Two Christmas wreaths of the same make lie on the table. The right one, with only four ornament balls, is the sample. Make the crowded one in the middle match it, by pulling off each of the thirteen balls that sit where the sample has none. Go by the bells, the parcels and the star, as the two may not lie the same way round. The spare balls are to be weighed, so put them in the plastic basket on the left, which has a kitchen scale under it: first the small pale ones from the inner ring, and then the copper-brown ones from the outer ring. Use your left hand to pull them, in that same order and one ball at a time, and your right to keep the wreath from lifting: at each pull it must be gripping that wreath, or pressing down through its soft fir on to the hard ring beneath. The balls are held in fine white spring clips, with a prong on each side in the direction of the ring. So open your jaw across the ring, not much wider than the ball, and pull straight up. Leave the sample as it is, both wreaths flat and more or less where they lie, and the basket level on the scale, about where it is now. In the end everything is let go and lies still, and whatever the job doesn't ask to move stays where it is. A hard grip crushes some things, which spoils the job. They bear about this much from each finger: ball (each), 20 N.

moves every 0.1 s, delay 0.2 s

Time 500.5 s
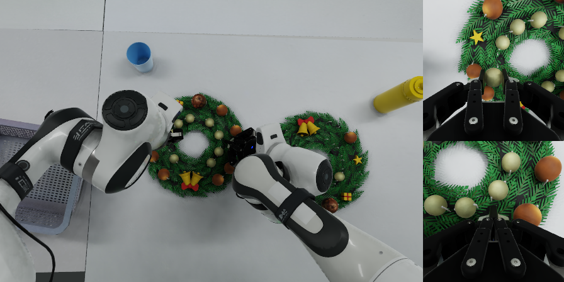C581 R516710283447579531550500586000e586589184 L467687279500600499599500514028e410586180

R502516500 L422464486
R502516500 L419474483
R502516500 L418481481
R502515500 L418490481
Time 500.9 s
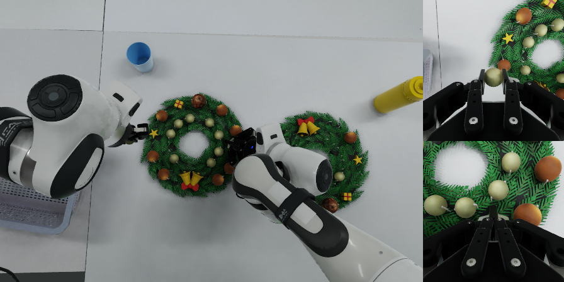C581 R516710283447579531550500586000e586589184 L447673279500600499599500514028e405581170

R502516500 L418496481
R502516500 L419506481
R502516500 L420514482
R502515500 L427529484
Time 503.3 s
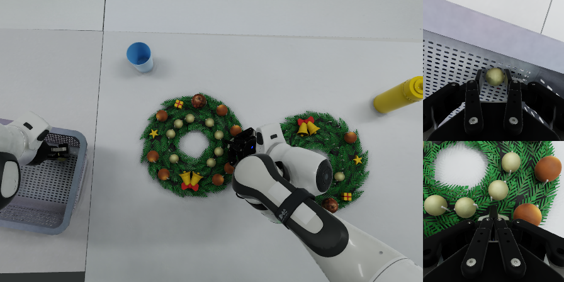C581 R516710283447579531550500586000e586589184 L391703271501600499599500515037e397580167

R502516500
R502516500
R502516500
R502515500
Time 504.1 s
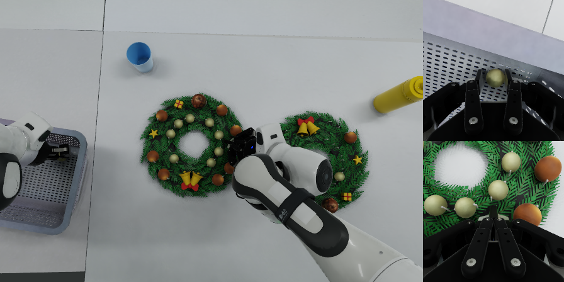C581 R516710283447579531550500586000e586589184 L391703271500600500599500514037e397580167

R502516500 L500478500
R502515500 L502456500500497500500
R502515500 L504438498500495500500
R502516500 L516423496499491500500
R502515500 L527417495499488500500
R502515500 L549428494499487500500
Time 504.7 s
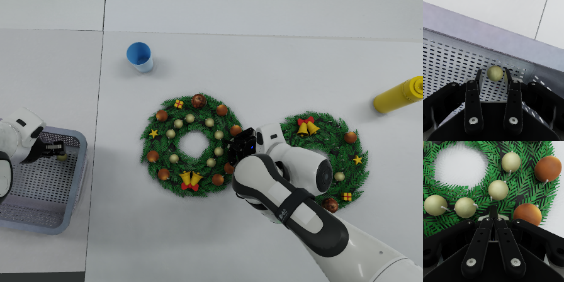C581 R516710283447579531550500586000e586589184 L391694272500600501599500516037e397579163

R502516500 L565442494499487499500
R502516500 L579467495498487499500
R502515500 L586486495498487499500
R502515500 L588503496497486498500
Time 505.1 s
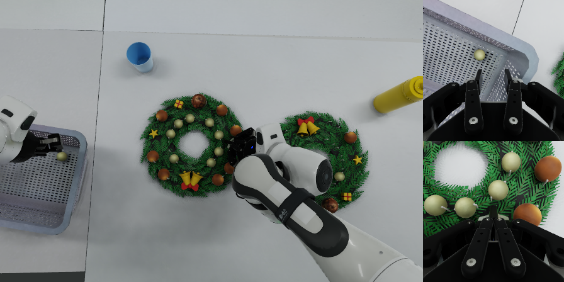C581 R516710283447579531550500586000e586589184 L404672272499600502596501527037e399577154

R502515500 L588513497497486498500
R502516500 L586522499497486497500
R502516500 L585529503497486497500
R502516500 L584536506497486497500
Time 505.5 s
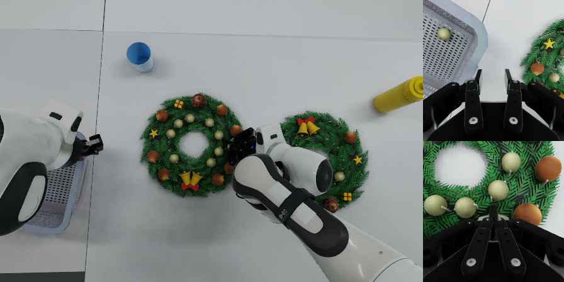C581 R516710283447579531550500586000e586589184 L429672269497600502592501539037e402578154

R502515500 L583540507497486497500
R502515500 L580544508498487498500
R502516500 L577547508498487499500
R502516500 L566548507498488499500
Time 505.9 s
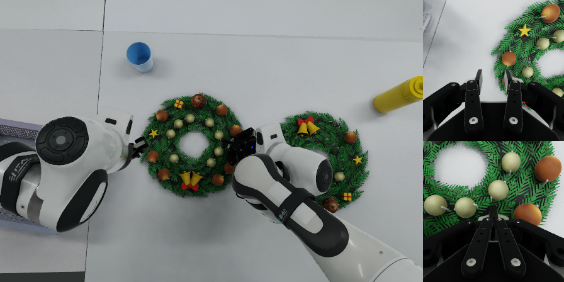C581 R516710283447579531550500586000e586589184 L453681268499600501586500550037e406579162

R502516500 L556549507498489499500
R502516500 L536545508498492499500
R502515500 L521541508498495499500
R502516500 L510533507499496499500
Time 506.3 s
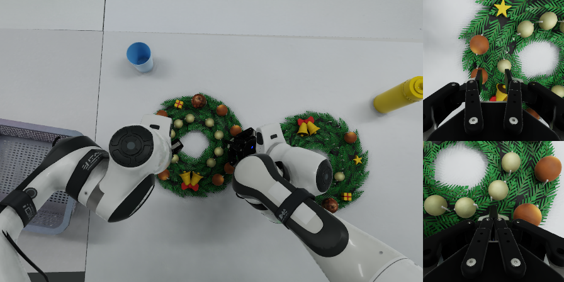C581 R516710283447579531550500586000e586589184 L471695267499600501581500559037e410583174

R502516500 L506526506499497499500
R502515500 L504521505
R502516500 L503518504
R502516500 L503513503
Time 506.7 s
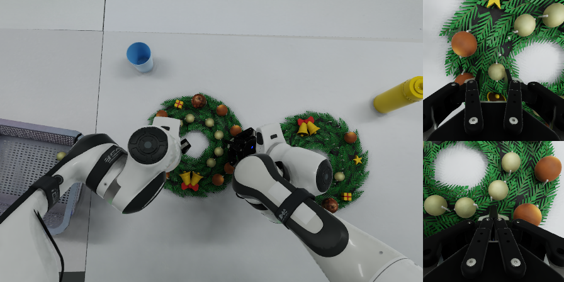C581 R516710283447579531550500586000e586589184 L474706268499600500579501561037e412587181

R502516500 L502509502
R502515500 L502505502
R502516500 L502503502
R502516500 L502502501
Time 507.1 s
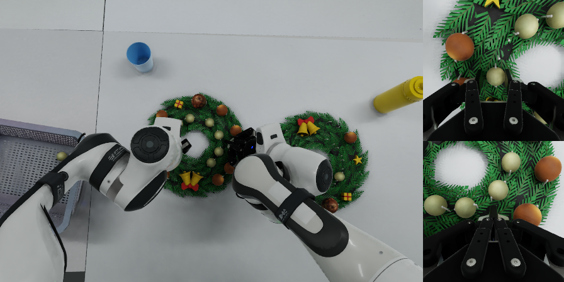C581 R516710283447579531550500586000e586589184 L474709269499600500579501561037e413588183

R502515500 L502502501
R502515500 L502502501
R502515500 L502502501
R502516500 L502502501
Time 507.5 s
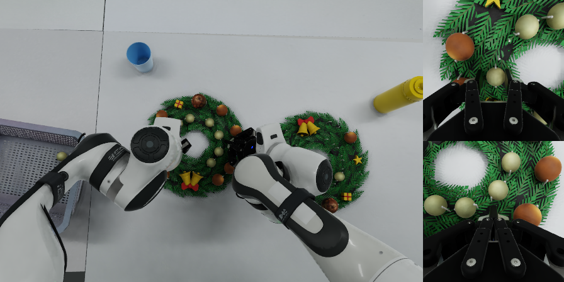C581 R516710283447579531550500586000e586589184 L474709269499600500579501562037e413588183

R502516500 L502501501
R502516500 L502500501
R502516500 L502499501
R502516500 L502499501
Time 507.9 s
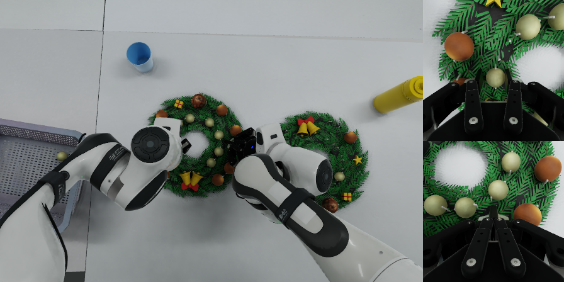C581 R516710283447579531550500586000e586589184 L474710269499600500578501562037e413588184

R502516500
R502516500
R502515500
R502515500
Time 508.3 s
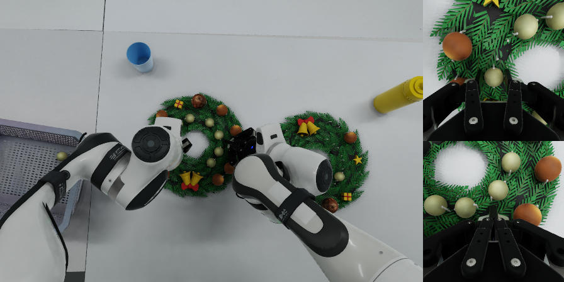C581 R516710283447579531550500586000e586589184 L475709269500600500578500562037e413588184

R502516500
R502516500
R502515500 L498500500500500500490
R502515500 L498500500500500500490
R502516500 L499500500500500500491
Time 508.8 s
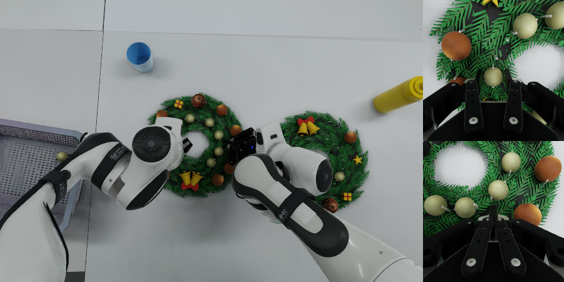C581 R516710283447579531550500586000e586589184 L475709269500600500578500562037e413588184

R502516500
R502515500
R502516500
R502516500
R502516500
R502516500
R502516500
R502516500 L499497500
R502516500 L499495500
R502516500 L499490500
R502516500 L499486499
R502516500 L499477499
R502516500 L499468499
R503516500 L499455498
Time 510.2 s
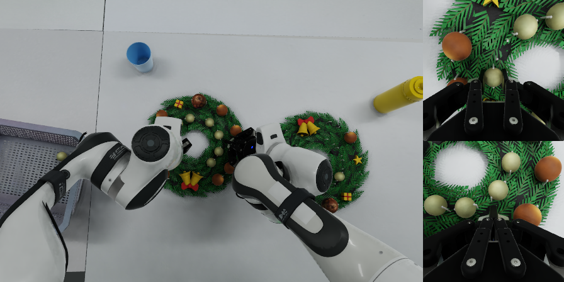C581 R516710283447579531550500586000e586589184 L475709270500600500578500562028e413588184

R503516499 L499446497
R503516499 L500456493
R503516499 L501470490
R503516499 L501485489498501498500
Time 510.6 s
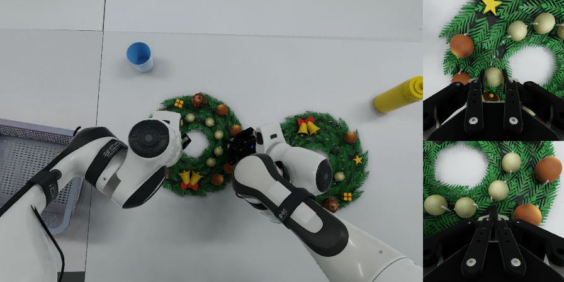C581 R516710283447579531550500586000e586590184 L475700272498600501578500563028e412587182

R503516499 L501494490497501498500
R503516499 L502497490497501498500
R503516499 L502497490497501498500
R503516499 L501496492497501498500
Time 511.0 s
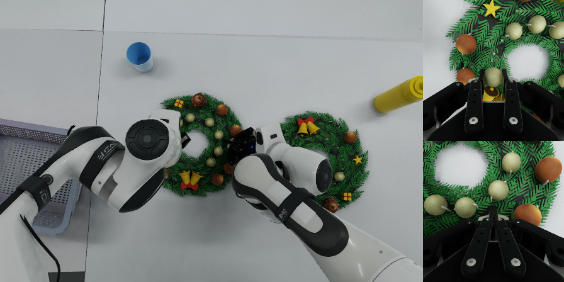C581 R516710283447579531550500586000e586590184 L475695272498600502578500563028e412585179

R503516499 L500496494
R503516499 L499496496
R503516499 L498497498
R503516499 L498498499
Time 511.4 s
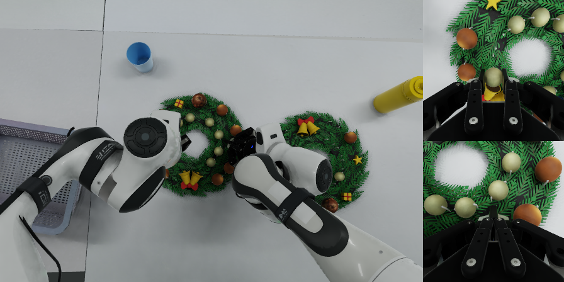C581 R516710283447579531550500586000e586590184 L475695270500600499578501562028e412585179

R503516499
R503516499 L498501500
R503516499 L498502500
R503516499 L499502500
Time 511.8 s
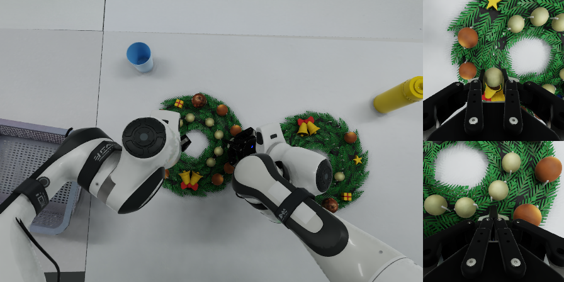C581 R516710283447579531550500586000e586590184 L475694269500600499579501562028e412585178

R503516499
R503516499
R503516499
R503516499
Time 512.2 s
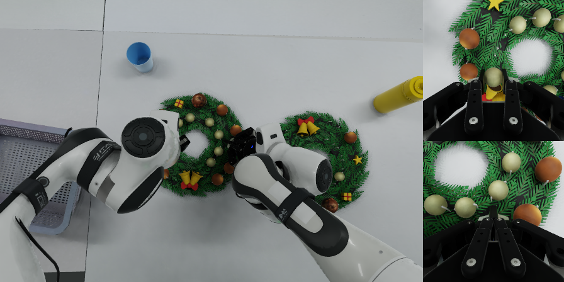C581 R516710283447579531550500586000e586590184 L475694269499600499578501562028e411585177

R503516499 L500493500
R503516499 L500485500
R503516499 L491470499
R503516499 L482457498
R503516499 L465447496
R503516499 L451443495
R503516499 L437448493
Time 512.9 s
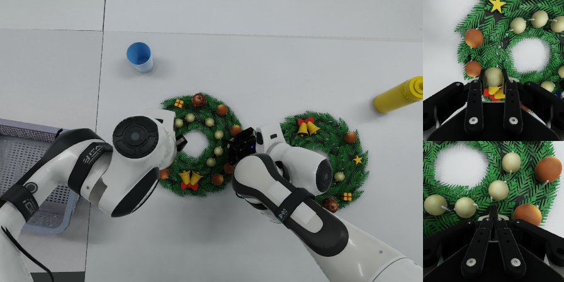C581 R516710283447579531550500586000e586590184 L472687269500600499579501562028e410583173

R503516499 L428456490
R503516499 L423469487
R503516499 L421477485
R503516499 L421486485
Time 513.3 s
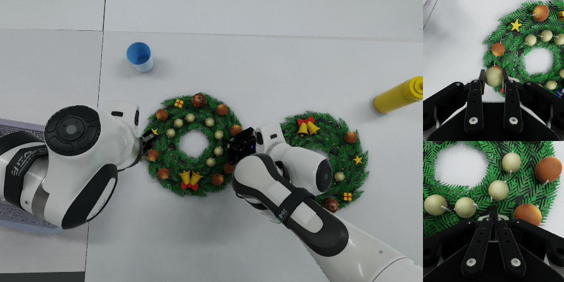C581 R516710283447579531550500586000e586590184 L455671268500600499579500562028e406579162

R503516499 L421491485
R503516499 L421499485
R503516499 L421505485
R503516499 L423514485
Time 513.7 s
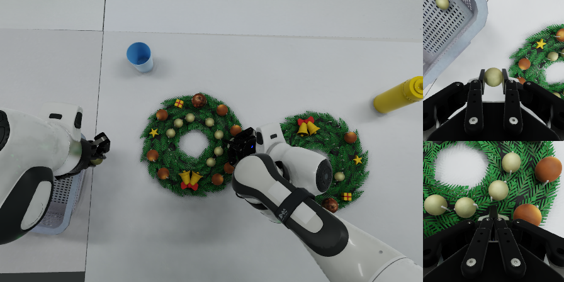C581 R516710283447579531550500586000e586590184 L430666265500600500579500562028e402577151

R503516499 L425522487
R503516499 L431535490
R503516499 L435546493
R503516499 L448556495502500502500
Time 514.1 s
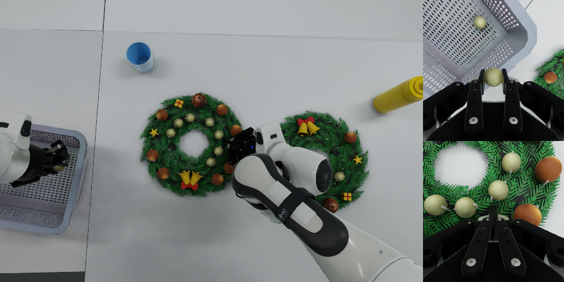C581 R516710283447579531550500586000e586590184 L407670261501600498579500562028e400577145

R503516499 L459562497502500503500
R503516499 L474560501501500503500
R503516499 L484557505500501504500
R503516499 L490546508500501504500
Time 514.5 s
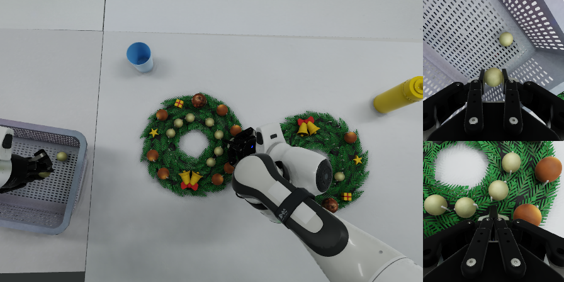C581 R516710283447579531550500586000e586590184 L392685257503600500578498563028e398577146

R503516499 L492538509500502504500
R503516499 L492529509500502504500
R503516499 L493523509500502504500
R503516499 L493516509500502503509
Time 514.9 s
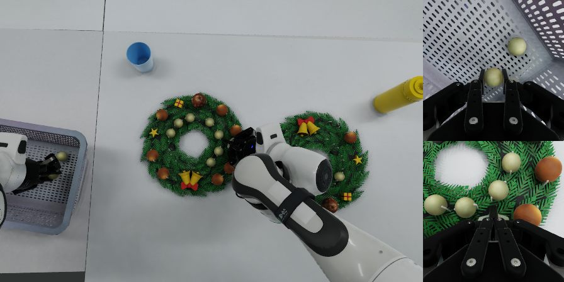C581 R516710283447579531550500586000e586590184 L391698257503600500577498563028e398577151

R503516499 L493511509500502503509
R503516499 L493508508501501503509
R503516499 L493506508501501503500
R503516499 L493506508501501503500
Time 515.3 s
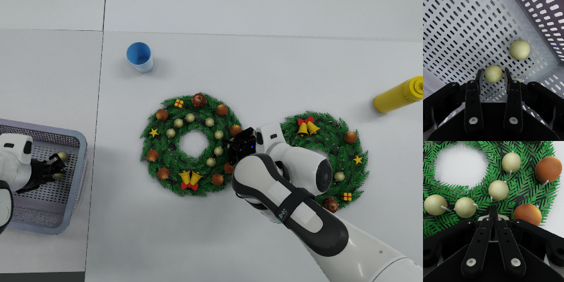C581 R516710283447579531550500586000e586590184 L391701257503600499578498563036e397577154

R503516499 L493505508500501503500
R503516499 L493505508500501503500
R503516499 L493505507500501503500
R503516499 L495504506
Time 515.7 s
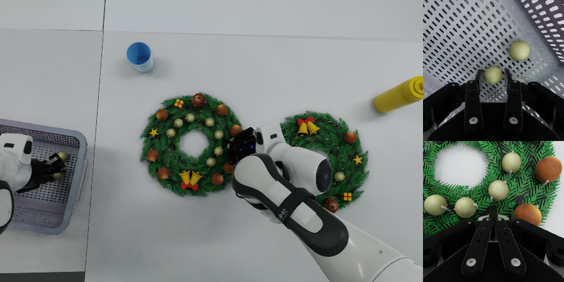C581 R516710283447579531550500586000e586590184 L391702257503600500578498563037e397577154

R503516499 L498502506
R503516499 L500500505
R503516499 L501498504
R503516499 L501498502
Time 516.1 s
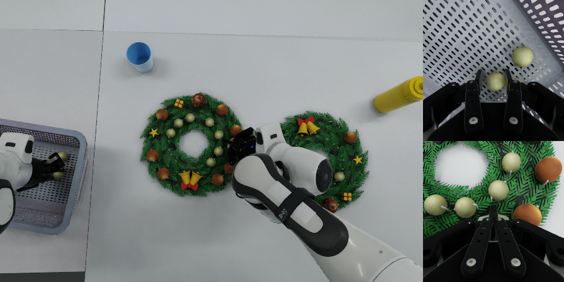C581 R516710283447579531550500586000e586590184 L389703258501600500579500562037e397578156

R503516499
R503516499 L500499498
R503516499 L500499498
R503516499 L500499498
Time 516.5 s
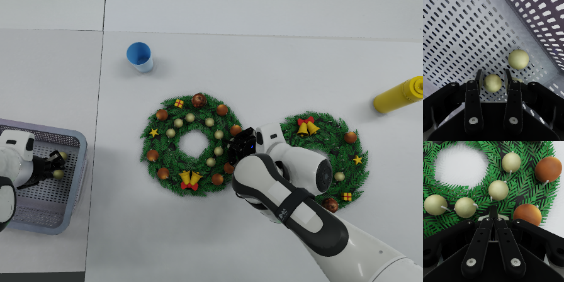C581 R516710283447579531550500586000e586590184 L389703260500600500579500562037e397578157

R503516499 L500499498
R503516499 L500499498
R503516499 L500499498
R503516499 L500499498
R503516499 L500499498
R503516499
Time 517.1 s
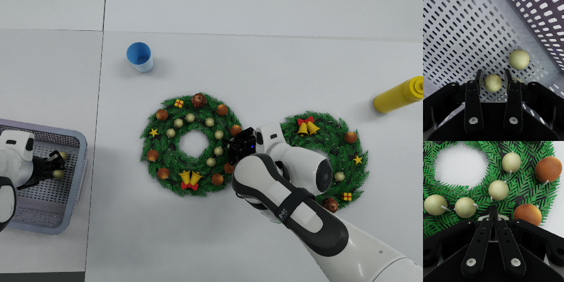C581 R516710283447579531550500586000e586590184 L389703259500600500578500562037e397578157

R503516499
R503516499
R503516499 L500488499
R503516499 L500478499
R503516499 L502458500
R503516499 L504442500501499500500
